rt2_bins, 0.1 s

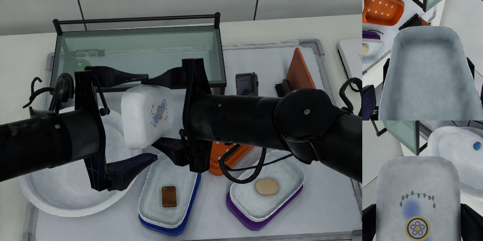R 318 31 237, 44 75 -50, -73 -3 -68, 76. L 295 52 259, 47 -77 -43, 72 6 69, 100. Camera 2 7 729, 52 -2 -85, -5 -100 -1

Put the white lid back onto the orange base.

0 128 128 128 128 128 128 74 126 134 130 129 127 127 2
